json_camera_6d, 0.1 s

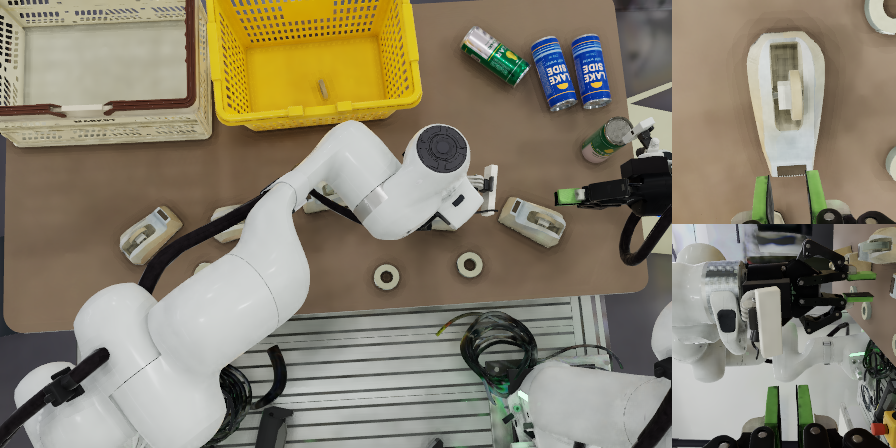R 371 -43 1228, -100 5 -1, 0 17 99, 14. L 143 -42 1343, 1 17 99, 2 99 -17, 24. Camera 1420, -1 -17 -99
{"right": {"position": [0.371, -0.043, 1.228], "rotation": [-0.055, -0.984, 0.170, 0.002, 0.171, 0.985], "gripper": 0.014}, "left": {"position": [0.143, -0.042, 1.343], "rotation": [1.000, -0.022, -0.004, 0.021, 0.986, -0.166], "gripper": 0.024}}

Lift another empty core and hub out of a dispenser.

{"right": {"position": [0.371, -0.041, 1.227], "rotation": [-0.060, -0.984, 0.168, 0.005, 0.168, 0.986], "gripper": 0.014}, "left": {"position": [0.184, -0.034, 1.342], "rotation": [0.999, 0.034, -0.013, -0.036, 0.986, -0.165], "gripper": 0.023}}
